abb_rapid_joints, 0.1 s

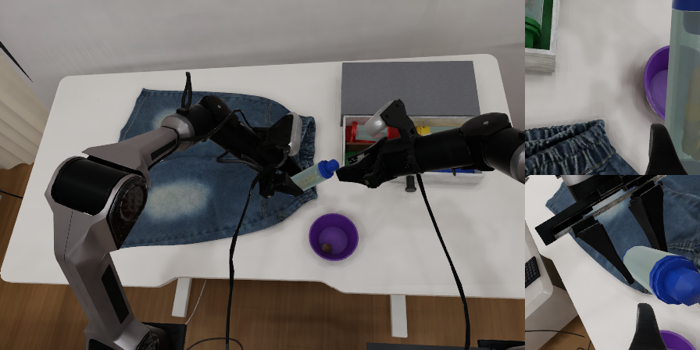R joints 15 100 -53 75 51 -83, 308 -49 216, 11 81 -58, 74 -46 -50, 42. L joints -18 117 -73 -49 62 97, 309 50 147, -22 -64 -74, -96 3 26, 35. Camera 1 1 856, 41 15 -90, 5 -99 -14
T_ROB_R: MoveAbsJ [15.2,99.8,-53.5,75.5,50.8,-82.8], vmax, fine, tool0;
T_ROB_R: g_MoveTo 42.2;
T_ROB_L: MoveAbsJ [-18.4,117.3,-73.3,-49.2,61.7,97.5], vmax, fine, tool0;
T_ROB_L: g_MoveTo 35.1;

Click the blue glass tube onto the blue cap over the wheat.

T_ROB_R: MoveAbsJ [13.9,99.8,-53.0,75.7,52.4,-72.0], vmax, fine, tool0;
T_ROB_R: g_MoveTo 47.9;
T_ROB_L: MoveAbsJ [-19.4,116.3,-70.7,-55.2,61.7,89.4], vmax, fine, tool0;
T_ROB_L: g_MoveTo 0.0;
